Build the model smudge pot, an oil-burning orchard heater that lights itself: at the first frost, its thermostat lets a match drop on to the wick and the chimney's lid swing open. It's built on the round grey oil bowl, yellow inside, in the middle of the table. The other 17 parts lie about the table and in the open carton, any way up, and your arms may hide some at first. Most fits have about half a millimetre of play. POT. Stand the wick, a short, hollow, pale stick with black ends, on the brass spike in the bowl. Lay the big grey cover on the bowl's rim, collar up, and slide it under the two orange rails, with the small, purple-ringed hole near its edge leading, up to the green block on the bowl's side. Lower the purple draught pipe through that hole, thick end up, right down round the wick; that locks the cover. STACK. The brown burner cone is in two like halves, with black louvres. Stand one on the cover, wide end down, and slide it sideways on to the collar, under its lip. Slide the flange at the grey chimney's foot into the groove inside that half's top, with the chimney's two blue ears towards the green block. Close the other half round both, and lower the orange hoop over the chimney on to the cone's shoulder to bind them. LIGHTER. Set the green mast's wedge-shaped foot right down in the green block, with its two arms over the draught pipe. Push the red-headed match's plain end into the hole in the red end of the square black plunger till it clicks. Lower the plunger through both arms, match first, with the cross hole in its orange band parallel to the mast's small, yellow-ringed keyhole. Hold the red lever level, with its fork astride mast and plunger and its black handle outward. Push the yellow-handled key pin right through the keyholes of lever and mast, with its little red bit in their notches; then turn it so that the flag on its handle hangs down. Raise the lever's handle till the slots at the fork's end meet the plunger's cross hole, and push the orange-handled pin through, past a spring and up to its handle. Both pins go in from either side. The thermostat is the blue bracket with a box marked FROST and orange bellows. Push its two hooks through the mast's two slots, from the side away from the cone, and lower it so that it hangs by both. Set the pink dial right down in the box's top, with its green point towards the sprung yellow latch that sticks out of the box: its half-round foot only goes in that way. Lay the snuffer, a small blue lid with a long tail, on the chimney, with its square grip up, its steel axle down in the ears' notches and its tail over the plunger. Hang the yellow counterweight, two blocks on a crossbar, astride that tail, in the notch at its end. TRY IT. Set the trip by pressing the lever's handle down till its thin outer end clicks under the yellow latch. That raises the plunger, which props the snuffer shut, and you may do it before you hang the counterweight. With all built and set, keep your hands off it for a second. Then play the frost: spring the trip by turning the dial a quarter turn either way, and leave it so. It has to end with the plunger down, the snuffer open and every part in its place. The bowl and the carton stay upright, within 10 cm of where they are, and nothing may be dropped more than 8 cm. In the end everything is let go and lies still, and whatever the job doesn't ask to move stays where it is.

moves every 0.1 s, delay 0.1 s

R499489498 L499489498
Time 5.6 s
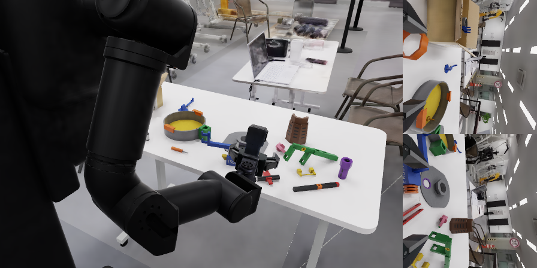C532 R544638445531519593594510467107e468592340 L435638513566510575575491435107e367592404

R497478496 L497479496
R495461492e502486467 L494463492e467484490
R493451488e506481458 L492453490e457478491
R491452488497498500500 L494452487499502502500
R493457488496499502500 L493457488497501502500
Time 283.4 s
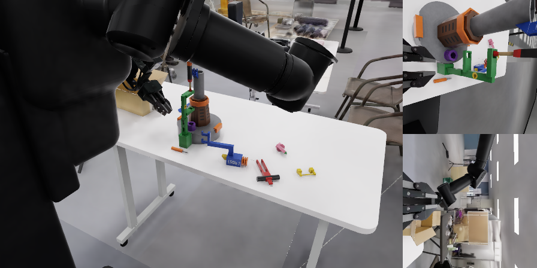C532 R491567496413499549549499587012e545558384 L470634500563561452446491417017e374547501

R500510500
R499508499
R499507499
R500509499
R500508499
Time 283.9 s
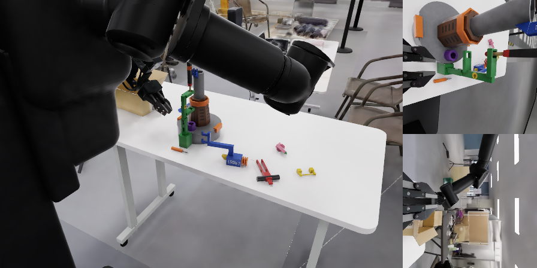C532 R491571496413499549549499587012e544560385 L470634500563561452446491417017e374547501

R500508500
R499508500
R499505500
R500503499
hold
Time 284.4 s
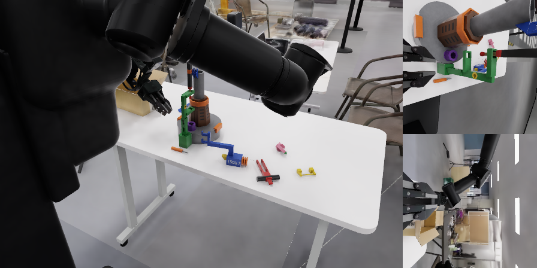C532 R491573496413499549549500587012e543561385 L470634500563561452446491417017e374547501

hold
R500502500
R500503500499501500490
R500504500
R500504499
R500505499
R500506500
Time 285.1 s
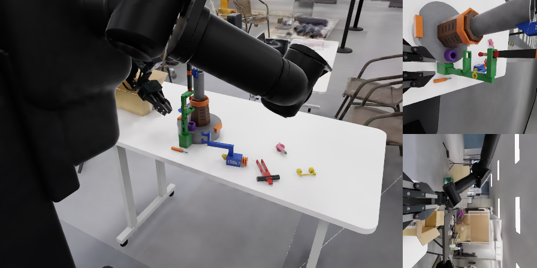C532 R491575496413499550550500587012e543561385 L470634500563561452446491417017e374547501

R500507500
R500507500
R500508500
R500508500
R500509500
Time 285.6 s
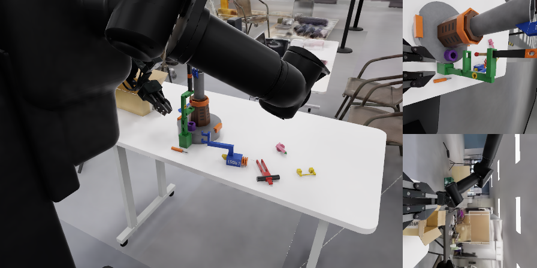C532 R491578496413499550550500587012e542563386 L470634500563561452446491417017e374547501

R500510500
R500513500
R500516500
R500520500
R500524500
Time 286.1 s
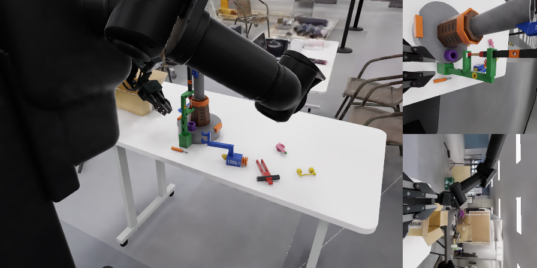C532 R491585496413499550550500587012e540565386 L470634500563561452446491417017e374547501

R500521500
R500516500
R499510500
R499508500
R500508500
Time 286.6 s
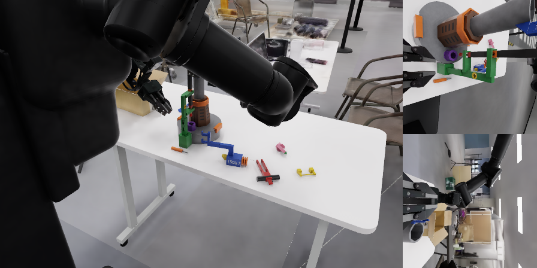C532 R491592496413500550550500587012e537568388 L470634500563561452446491417017e374547501

R500509499
R500509499
R500509500
R500512500
R500515499
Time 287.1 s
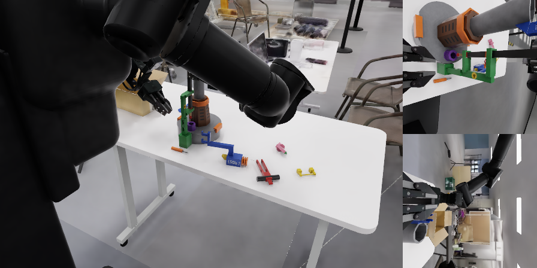C532 R490595496413499550550500587012e535570389 L470634500563561452446491417017e374547501

R500514500
R500514500
R500514500
R501512500e492508501
R501511500e492507501
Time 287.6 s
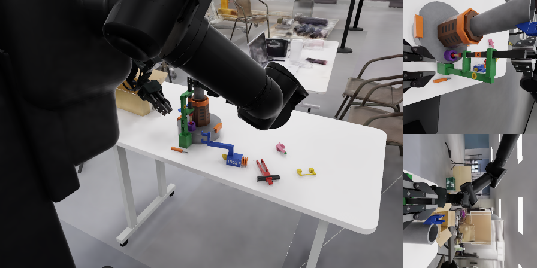C532 R490601496413499549549500587012e532572391 L470634500563561452446491417017e374547501

R501509500
R501506500
R501505500
R500505500
R500505500
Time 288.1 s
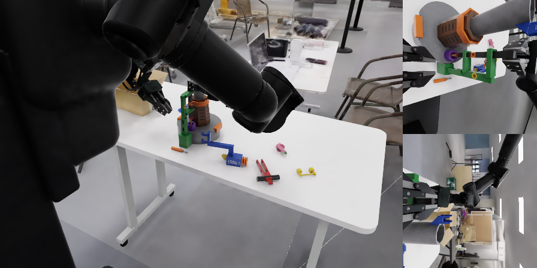C532 R490604496413499550550500587012e531574391 L470634500563561452446491417017e374547501

R501503500
hold
hold
hold
R500500500500500500514
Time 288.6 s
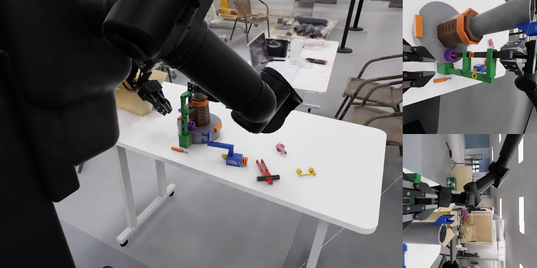C532 R490604496413499550550500587012e530574391 L470634500563561452446491417017e374547501

R500500500500500500509
R500500500500500500507
hold
hold
hold
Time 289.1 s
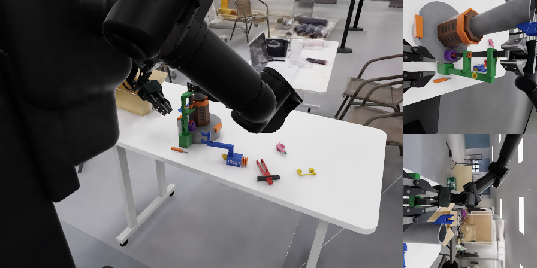C532 R491604496413499550550500587020e531574391 L470635499562562453446491416017e374546501

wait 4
R505501497 L500504495503499503500
R511501493 L499507489505499505500
R523505487499499496500 L498510479508499508500
R530508482498498492500 L497514475511498511500
R522505489499499494500 L499507481506500507500
R520506487499497492514 L500506483505500506500
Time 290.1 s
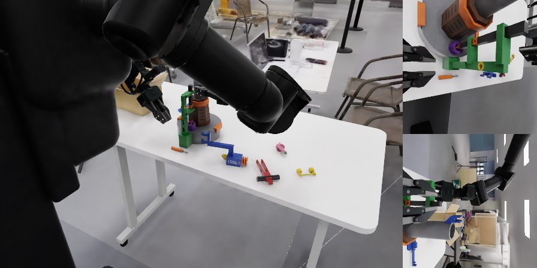C532 R499607490412506548548498588020e534572388 L470640491555574462449494414017e374544502

R522511482498495488514 L499512483508498508500
R525509485498497489509 L500508479507500507500
R524510485498496489500 L501509483505500506500
R525513481498494487500 L503513486505499505500
R525510484498496489500 L503513486504500504500
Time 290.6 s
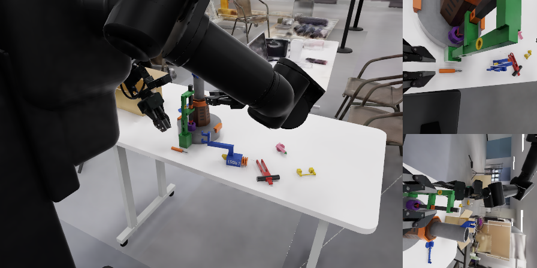C532 R509613481411526538538493592033e538568386 L470646485547584474452499412017e379543502

R524510484498496489500 L502511488502501503500
R526513481498495486500 L502511493
R524510484498496488500 L501509496501500501500
R524509484498496489500e505495494 L500505498
R526512481498495487500e504496494 L499502499
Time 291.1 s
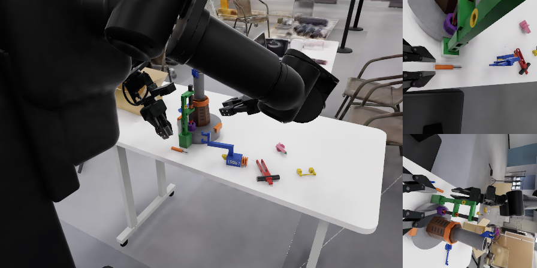C532 R519619472415545528527490596033e542563384 L471650481544586475452500412017e383545502

R524509485498497490500
R524510484498496489500
R526512481498495486500
R524510484498496489500
R524509484498496489500
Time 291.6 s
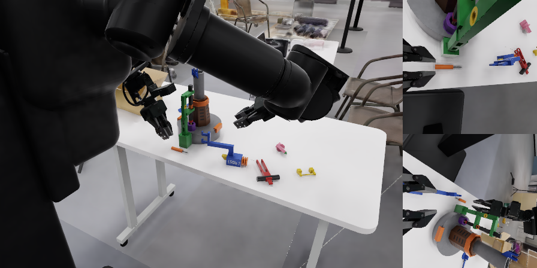C532 R531625463425563520517490598033e544561382 L471650481544586475452500412017e383545502

R526512481498495487500
R523509484499496489500
R523509484498496489500
R526512481498495487500
R524509484498496489500
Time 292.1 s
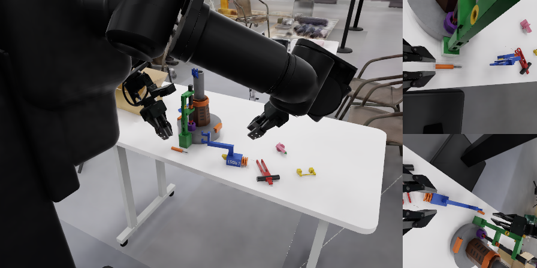C532 R542632454439578510505491599033e546558380 L471650481544586475452500412017e383545502

R524509483498496489500
R526511481498495487500
R523509483498496489500
R522509484498496489500
R523510483498495488500
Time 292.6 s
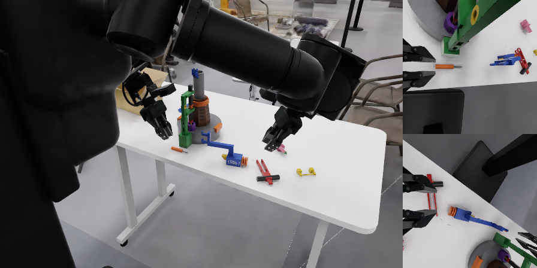C532 R553638445455590502496495600033e548555378 L471650481544586475452500412017e383545502

R521509484499495489500
R516509488499496492500e500502494
R512509490499498494500e499504496
R508509493500499496500
R506507494500499496500
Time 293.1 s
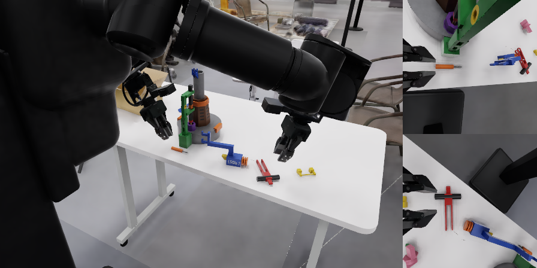C532 R561644438470595498488499599033e548555376 L471650481544586475452500412017e383545502

R506506494499499497500
R504504496
R502505498500499499500
R500506499
R500507499500500499500
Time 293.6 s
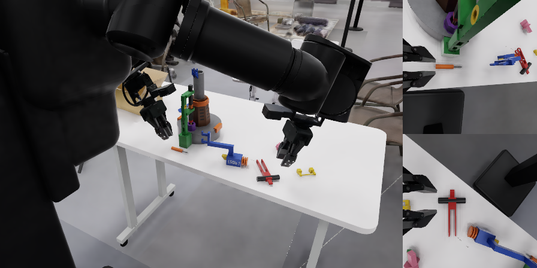C532 R562646437472596497487500599033e548555375 L471650481544586475452500412017e383545502

R500507498500500498500
R500505499
hold
hold
hold
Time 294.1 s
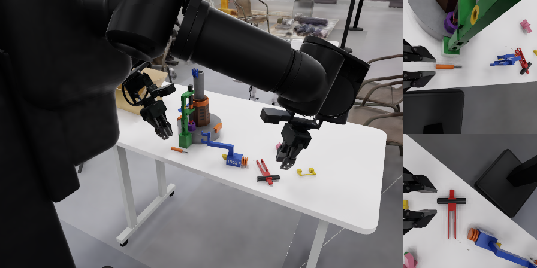C532 R562648437474596497487500599033e548556375 L471650481544586475452500412017e384546502

hold
L503505499
L506510498
L510515495
L511518495
L510516495
L508513496
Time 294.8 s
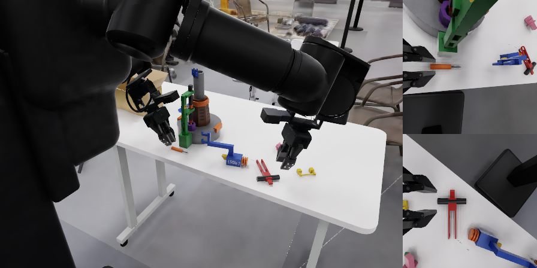C532 R562648436474596497487500599033e548556375 L474658479544587475452499412017e388550501

L507508497
L506506498
L505503499
L504502499
L503500500500500500483
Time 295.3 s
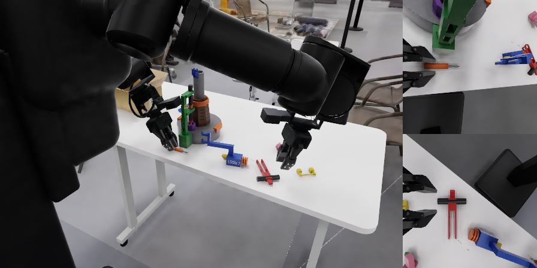C532 R562648436474596497487500599033e548556375 L476660478544586475452499412014e391553500

L502500500500500500483
L501500501500500500490
L501500501500500500490
L501500501500500500490
L501496501
L500493500
L501484500
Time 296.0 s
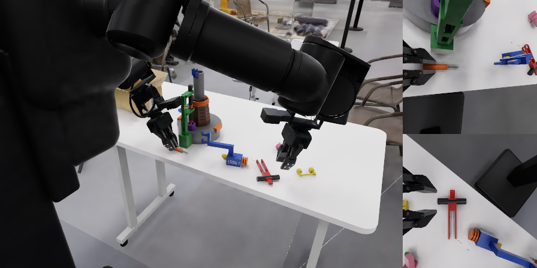C532 R562648436474596497487500599033e548556375 L475659478543587475451499413011e391552500

L502478501
L503483502
L503492502
L501498501
L501498501
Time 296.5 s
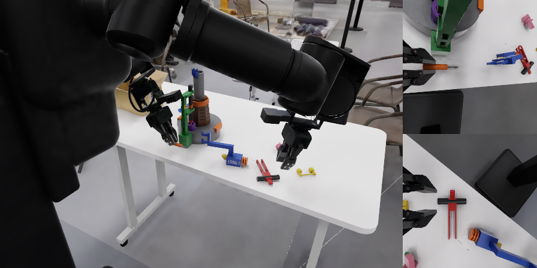C532 R562648436474596497487500599033e548556375 L476654478544587475451499413012e389549502

L501498501
L501498501
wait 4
L492499507500503500490
L484498513500505500490
L475499522500507500490
L471499525500509500490
L471499526501508501490
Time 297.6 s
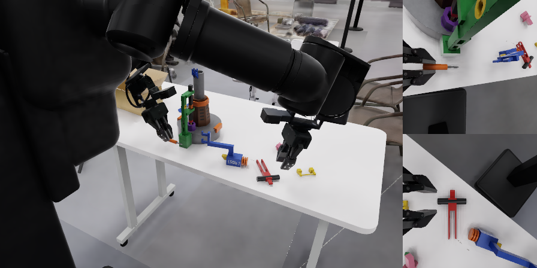C532 R562648436474596497487500599033e548556375 L468653485541586470442499419012e384546502

L472499525501508501490
L472498524500509500490
L473499524501508501490
L482501516501504501490
L487502512500503500490
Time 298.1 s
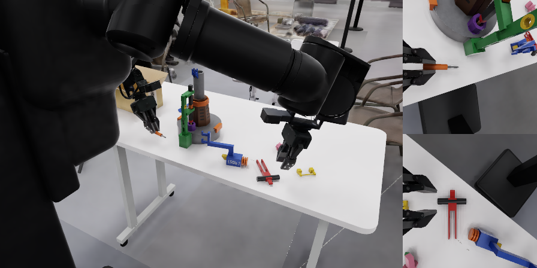C532 R562648436474596497487500599033e548556375 L456652495537586465431500427012e377543502

L486503511500504500490
L484505511500504501490
L487505507500504501490
L489504506
L490503505500502501490
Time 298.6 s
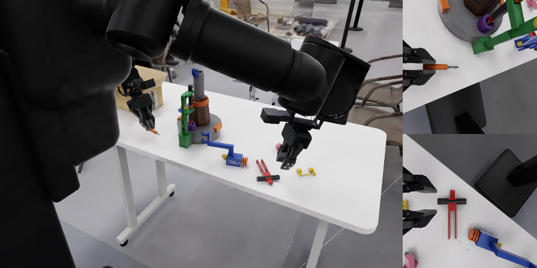C532 R562648436474596497487500599033e548556375 L451652500535586463427500431012e376543502

L493503503
L495505502
L494507501499502501490
L493508502
L494507502
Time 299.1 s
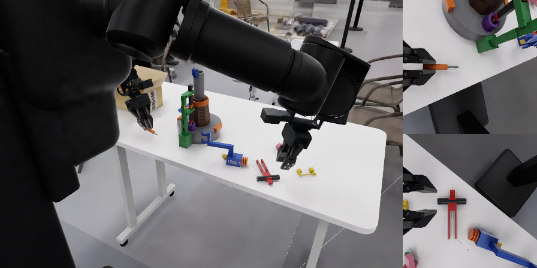C532 R562648436474596497487500599033e548556375 L449654502534586462426500433012e376544502

L496504500
L498503498
L498502498
L498502498
L498502498
L498502499
hold
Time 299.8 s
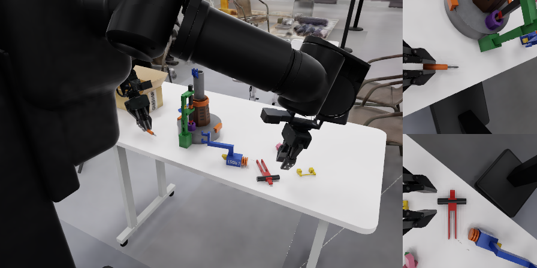C532 R562648436474596497487500599033e548556375 L448655502533586462426499433012e376545502

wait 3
L500502499
L500504499500501500490
L500505500
L500505500
L500505500
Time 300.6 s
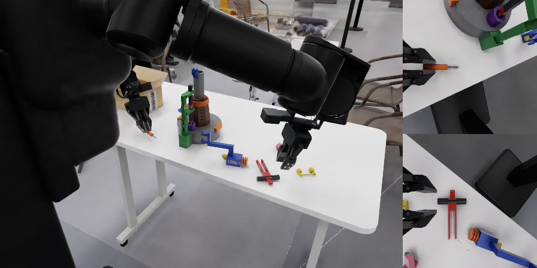C532 R562648436474596497487500599033e548556375 L448657502532586461425499434012e377546501

L501505501
L501507501
L501507501
L501504501
L502503501
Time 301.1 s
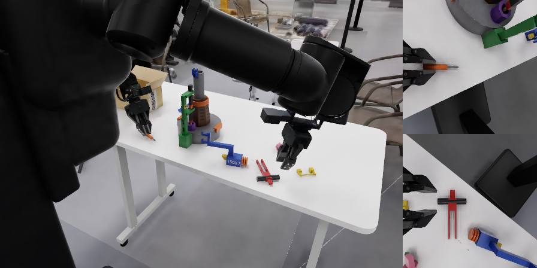C532 R562648436474596497487500599033e548556375 L447660501532586461425498434012e378548501

L502503501
L502502501
L502500501
L502499501
hold
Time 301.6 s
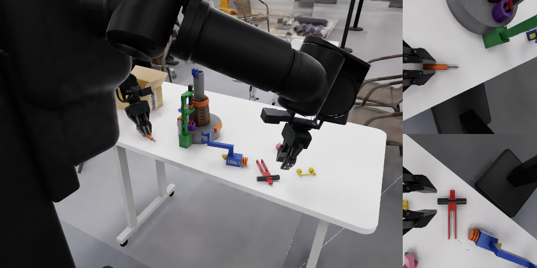C532 R562648436474596497487500599033e548556375 L448660501532586461425499434012e379548501

hold
L501499501501500499514
L501499501501500499509
L500499501500500500507
hold
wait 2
